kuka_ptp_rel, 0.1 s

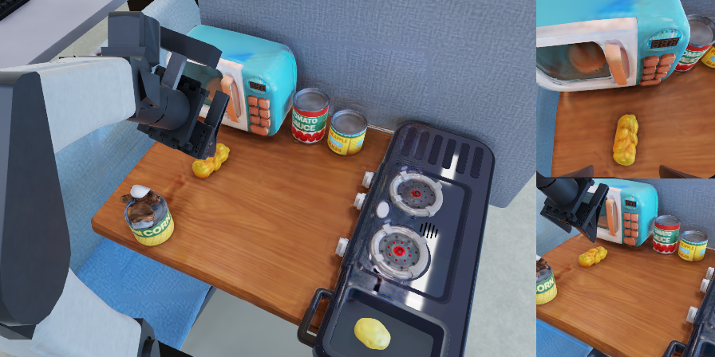R joints 25 86 53 -20 19 24, 337 115 92, 66 -5 -75, -9 -100 -1, 72. Camera -17 -184 577, 56 26 -79, 42 -91 0

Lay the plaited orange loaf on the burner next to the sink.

PTP_REL {A1 0.06, A2 -0.08, A3 0.00, A4 0.03, A5 0.05, A6 -0.15}
GRIP(71.7)
